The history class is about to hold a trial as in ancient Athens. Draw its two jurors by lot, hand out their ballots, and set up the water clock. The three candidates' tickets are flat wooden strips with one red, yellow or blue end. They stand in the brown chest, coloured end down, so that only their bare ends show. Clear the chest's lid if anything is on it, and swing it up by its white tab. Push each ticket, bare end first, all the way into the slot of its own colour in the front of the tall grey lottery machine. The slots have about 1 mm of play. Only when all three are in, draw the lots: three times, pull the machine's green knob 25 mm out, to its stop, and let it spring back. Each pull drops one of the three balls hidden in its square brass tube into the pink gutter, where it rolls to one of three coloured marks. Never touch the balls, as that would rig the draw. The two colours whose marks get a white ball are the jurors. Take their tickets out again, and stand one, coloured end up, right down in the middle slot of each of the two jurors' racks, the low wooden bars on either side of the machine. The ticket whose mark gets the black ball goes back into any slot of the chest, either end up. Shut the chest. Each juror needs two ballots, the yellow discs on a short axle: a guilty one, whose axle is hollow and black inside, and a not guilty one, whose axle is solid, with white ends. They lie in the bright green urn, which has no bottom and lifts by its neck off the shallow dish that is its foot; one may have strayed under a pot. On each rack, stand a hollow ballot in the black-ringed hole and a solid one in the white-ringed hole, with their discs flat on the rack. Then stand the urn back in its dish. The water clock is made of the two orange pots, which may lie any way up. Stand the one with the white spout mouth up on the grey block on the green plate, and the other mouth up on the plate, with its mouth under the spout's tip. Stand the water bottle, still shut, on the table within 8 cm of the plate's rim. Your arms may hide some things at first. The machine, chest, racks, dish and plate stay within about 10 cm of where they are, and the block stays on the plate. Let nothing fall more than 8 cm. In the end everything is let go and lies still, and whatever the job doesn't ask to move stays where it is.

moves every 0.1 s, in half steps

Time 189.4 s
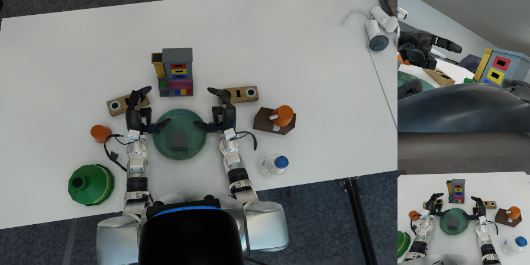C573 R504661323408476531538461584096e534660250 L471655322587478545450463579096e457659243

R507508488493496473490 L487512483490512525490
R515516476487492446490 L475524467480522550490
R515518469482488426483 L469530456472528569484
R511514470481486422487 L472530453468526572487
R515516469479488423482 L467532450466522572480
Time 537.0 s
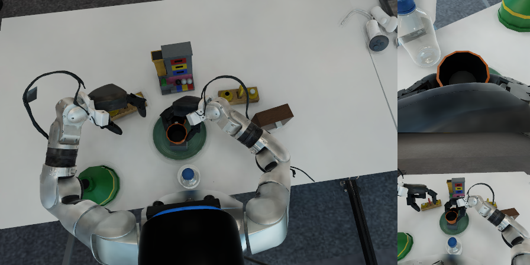C573 R485659300469563429409500540052e548638279 L455643303538579451578501563063e424627257

R501512498496470501490
R501510498496482501490
R502504500498492500490
hold
hold
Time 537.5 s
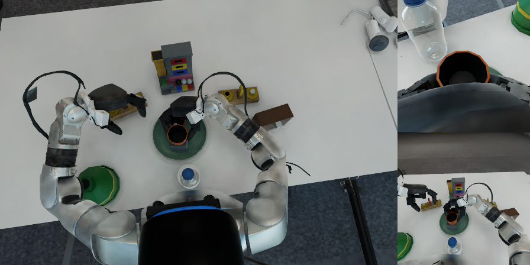C573 R485661300477563426405500530052e545638281 L455643303538579451578501563063e424627257

R500498500498500500527
R500498500498500500527
R500498500498500500520
R500500500498500500514
R500500500500500500510
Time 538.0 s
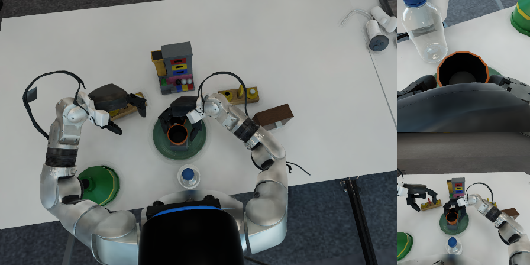C573 R485660300476562425405501530066e545637281 L455643303538579451578501563063e424627257

R500500500500500500508
R500500498500500500507
R500500500500500500506
R500500500500500500506
R500500500500500500505
R500500500500500500505
R500500500500500500505
R500500500500500500505
R505484519500500500507
R511468536500500500507
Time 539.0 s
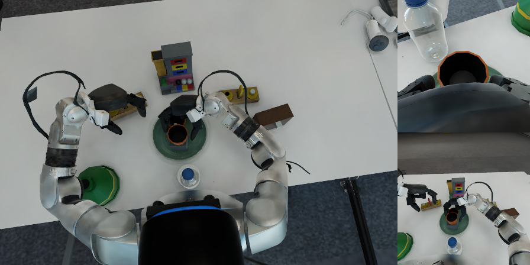C573 R486660300477562425405501530068e545637281 L455643303538579451578501563063e424627257

R524456548499506502509
R533452550499512502508
R551456531499524502507
R562460518500534502506
R566462502500538502506
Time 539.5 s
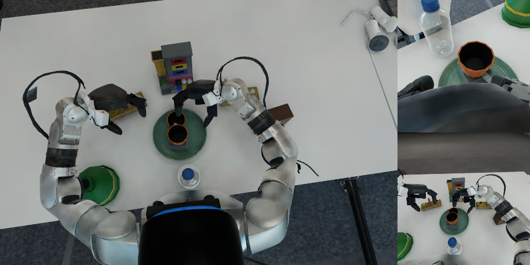C573 R497651309466562430411502545072e552632281 L455643303538579451578501563063e424627257

R559460496501538504506
R559460496501540504505
R559462498501540504505
R562462499503542503505
R564462501503542503505
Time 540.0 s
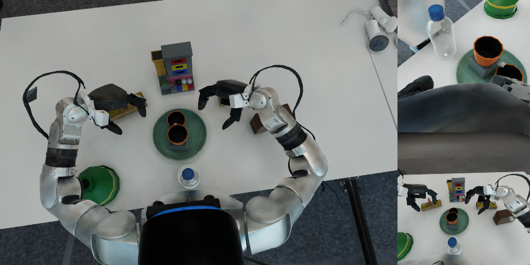C573 R512644308447562443428503570072e566629272 L455643303538579451578501563063e424627257

R539472501503528503505
R536474503503524503505
R538478505503526503505
R546478503502528501505
R528482503502518501505
